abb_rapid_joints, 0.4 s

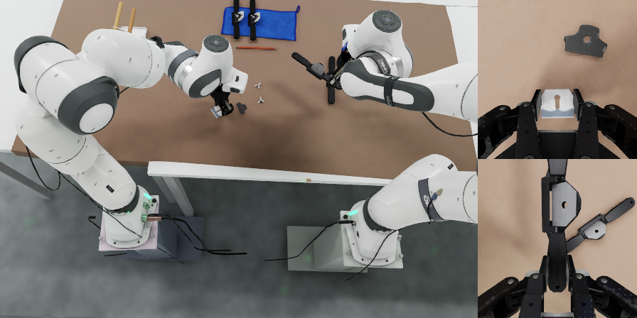R joints 38 -27 -18 -153 -10 140 -23, 400 -252 133, 18 11 -98, 79 -61 8, 24. L joints -45 -2 -3 -146 1 144 12, 339 123 11, 0 0 -100, -82 -58 0, 44. Camera -299 25 1114, 37 2 -93, 7 -100 1
T_ROB_R: MoveAbsJ [38.4,-26.8,-17.7,-153.1,-10.0,140.0,-22.6], vmax, fine, tool0;
T_ROB_R: g_MoveTo 23.6;
T_ROB_L: MoveAbsJ [-45.1,-1.8,-2.8,-145.8,0.8,144.4,12.4], vmax, fine, tool0;
T_ROB_L: g_MoveTo 43.7;

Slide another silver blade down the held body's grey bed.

T_ROB_R: MoveAbsJ [40.6,-34.2,-20.6,-156.6,-10.3,138.0,-34.3], vmax, fine, tool0;
T_ROB_R: g_MoveTo 0.0;
T_ROB_L: MoveAbsJ [-45.1,-1.7,-2.8,-145.5,0.8,144.4,12.4], vmax, fine, tool0;
T_ROB_L: g_MoveTo 3.7;
